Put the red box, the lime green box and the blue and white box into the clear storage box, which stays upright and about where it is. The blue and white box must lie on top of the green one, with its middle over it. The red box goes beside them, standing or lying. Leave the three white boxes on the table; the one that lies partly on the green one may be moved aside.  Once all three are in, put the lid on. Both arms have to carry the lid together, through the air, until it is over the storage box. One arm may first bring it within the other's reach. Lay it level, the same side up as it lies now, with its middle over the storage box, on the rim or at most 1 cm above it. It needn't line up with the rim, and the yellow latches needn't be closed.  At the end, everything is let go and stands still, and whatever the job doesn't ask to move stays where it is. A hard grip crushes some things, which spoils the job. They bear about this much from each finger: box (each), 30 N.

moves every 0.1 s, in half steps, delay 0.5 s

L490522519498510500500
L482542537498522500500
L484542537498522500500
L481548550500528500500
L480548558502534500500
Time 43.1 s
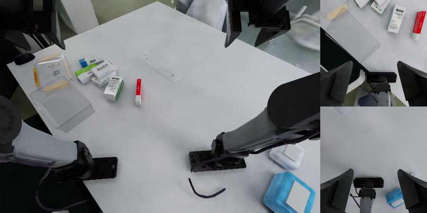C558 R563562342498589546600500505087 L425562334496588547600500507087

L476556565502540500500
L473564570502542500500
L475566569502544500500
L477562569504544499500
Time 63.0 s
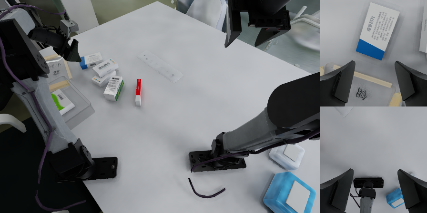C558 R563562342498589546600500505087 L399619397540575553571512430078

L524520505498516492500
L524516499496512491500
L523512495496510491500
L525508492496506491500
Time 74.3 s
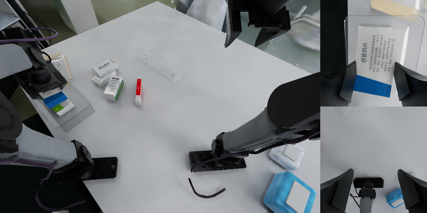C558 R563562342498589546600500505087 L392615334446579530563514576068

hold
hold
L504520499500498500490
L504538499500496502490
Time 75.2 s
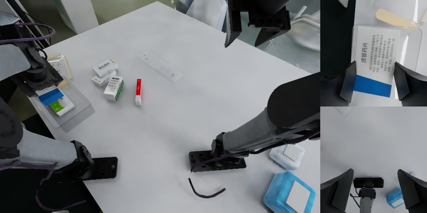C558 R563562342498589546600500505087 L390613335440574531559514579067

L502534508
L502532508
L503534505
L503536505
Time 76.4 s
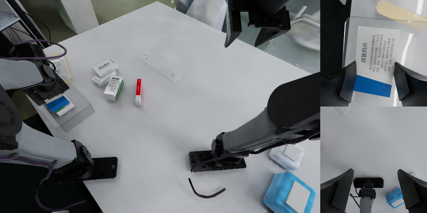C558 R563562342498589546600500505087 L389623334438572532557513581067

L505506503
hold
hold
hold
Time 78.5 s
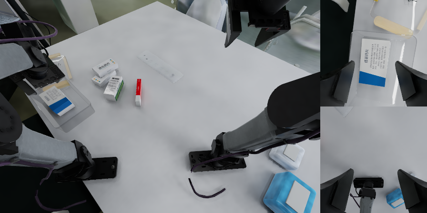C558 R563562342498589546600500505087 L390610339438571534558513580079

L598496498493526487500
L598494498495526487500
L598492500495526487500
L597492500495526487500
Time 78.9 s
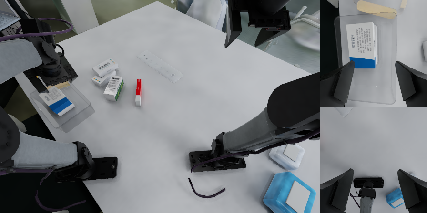C558 R563562342498589546600500505087 L402609339445575536568515572079

L597492500494526485500
L597496500493526485500
L596502498491526486500
L596508498489528486500
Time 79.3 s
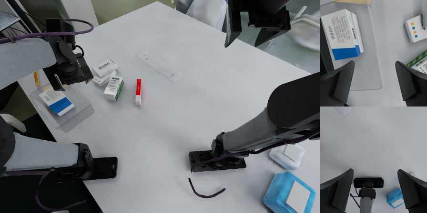C558 R563562342498589546600500505087 L419611341454579541580516558079

L596512497487528487500
L596510497487528487500
L596508498487526487500
L596512498487526487500
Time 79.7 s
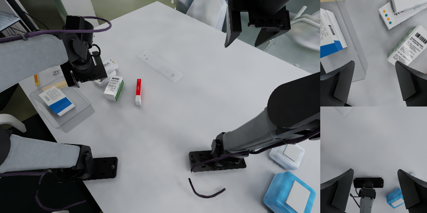C558 R563562342498589546600500505087 L434609344464581547588512545079

L594516497487526487500
L585518493485524489500
L576526493487522489500
L567530495490520490500
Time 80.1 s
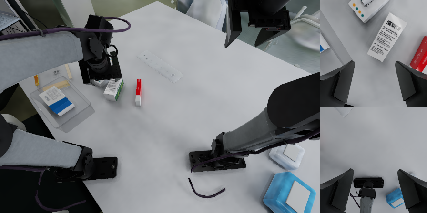C558 R563562342498589546600500505087 L447610346474583549594510533079

L558532495490518490500
L545522500494514491500
L540518503496512491500
L536514504498510490500
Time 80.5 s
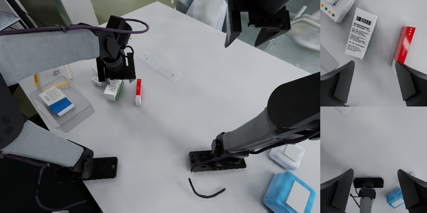C558 R563562342498589546600500505087 L462612348484585549598507519079

L536514504498510490500
L533514503498510492500
L531512503498510492500
L529512502498510492500
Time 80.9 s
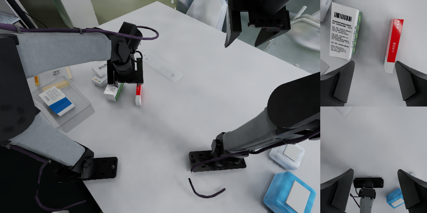C558 R563562342498589546600500505087 L470617347490588546599506510079

L529512502496510493500
L529512500496510493500
L524510499497508495500
L520504499499508494500
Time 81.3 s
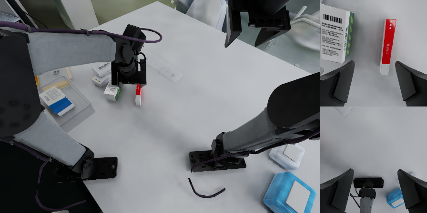C558 R563562342498589546600500505087 L473619348493589546600505507079

L516500498499506494500
L512500499499506494500
L512502497497506495500
L512502497497506495500
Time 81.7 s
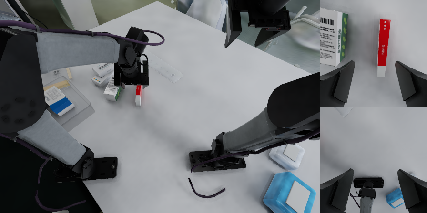C558 R563562342498589546600500505087 L476621349494589545600504505079

L509502496497506497500
L506500499
hold
hold
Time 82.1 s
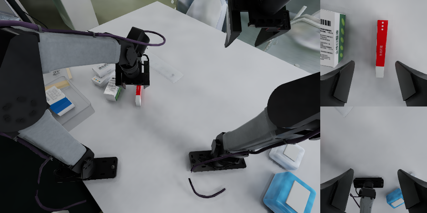C558 R563562342498589546600500505087 L476621349495589546600503505079

hold
hold
hold
L503510497500498500493
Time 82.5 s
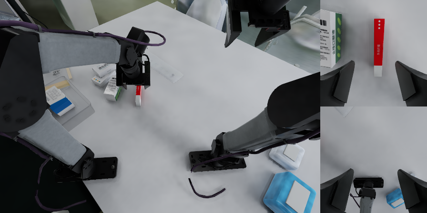C558 R563562342498589546600500505087 L478621349498589545600501503079

L507518494500498500493
L509526494500498500486
L510534490500496500486
L503542487498496500486
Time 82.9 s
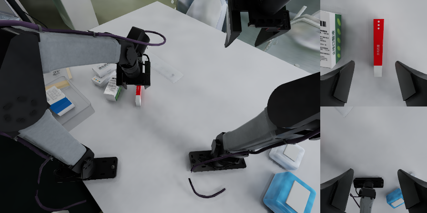C558 R563562342498589546600500505087 L478621349498589545600501502079

L496546484496494501486
L491542488496492501486
L491532490498492500486
L491530488498494500490
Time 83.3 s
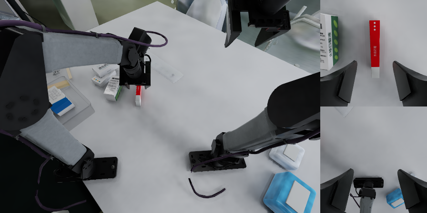C558 R563562342498589546600500505087 L479622349499589546600501500070

L491532488498494502495
L491534486497494503500
L489536486497494503500
L489532486497494503500
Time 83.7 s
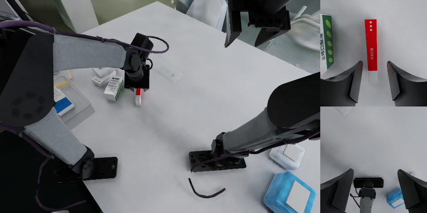C558 R563562342498589546600500505087 L481626349500589546600501500045

L489526486497494503500
L489520486497494503500
L489518486497494503500
L488518484497494503500
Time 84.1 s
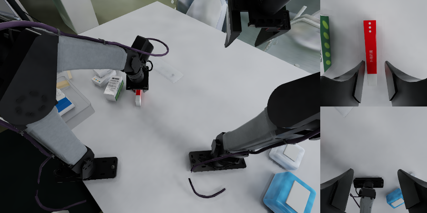C558 R563562342498589546600500505087 L481628349500589546600500500038

L488518484497494503500
L489516486497494503500
L492508494
L496502499
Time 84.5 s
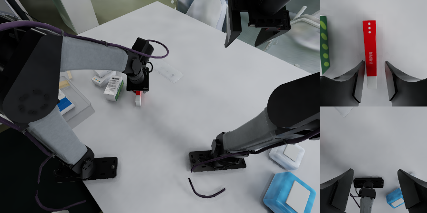C558 R563562342498589546600500505087 L481630349500589546600500500038

L496502499
hold
hold
hold
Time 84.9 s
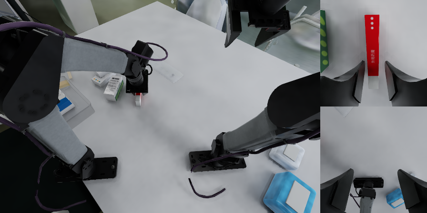C558 R563562342498589546600500505087 L480632348499590545600501501038

hold
hold
L500500500500500500494
L500500500500500500494
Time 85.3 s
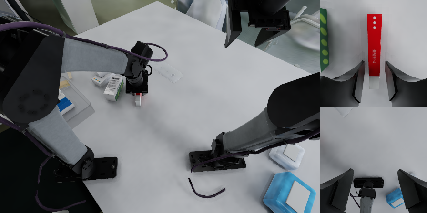C558 R563562342498589546600500505087 L480632347498589545600501503038

L500500500500500500488
L500500500500500500488
L500500500500500500488
L500500500500500500488
L500500500500500500489
L500500500500500500491
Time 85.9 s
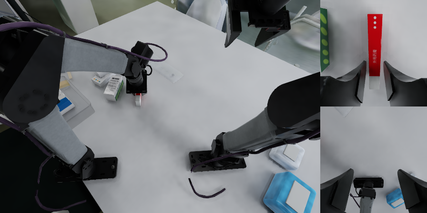C558 R563562342498589546600500505087 L480632347497589545600501503033

L500500500500500500495
hold
hold
L500500500500500500504
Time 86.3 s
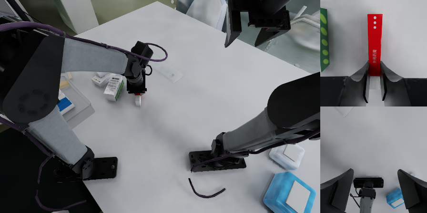C558 R563562342498589546600500505087 L480632347497589545600501503015

hold
hold
L498476500
L498454498
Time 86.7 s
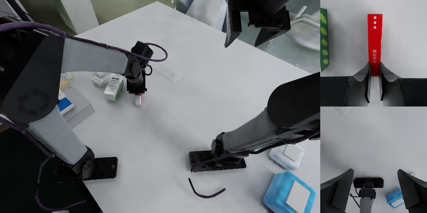C558 R563562342498589546600500505087 L480632347497589545600501503012

L493414497
L490376500502498498500
L470348497505490497500
L450340487503484497500
L418358472498476500500
L395376463494470501500
L389412456495468503500
L391438453495470503500
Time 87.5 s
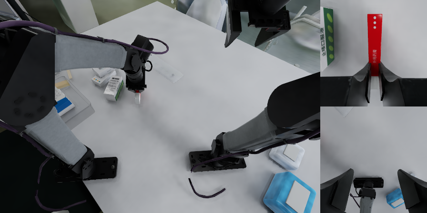C558 R563562342498589546600500505087 L479627347496590543600503503012

L399456455496472501500
L402472459498472500500
L404486458498472500500
L406496456496472501500
